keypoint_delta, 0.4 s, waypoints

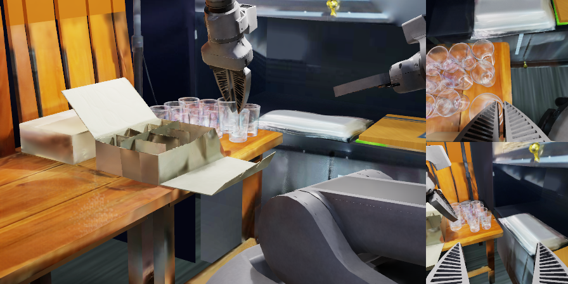R 303 288 1366, -57 37 73, 79 0 61, 119. L 54 344 1427, 15 92 36, 83 8 -55, 7. Camera 448, 0 29 96, 100 -1 0

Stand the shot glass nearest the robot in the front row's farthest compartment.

R500500500504500503496500497 L436463461494500506501500501
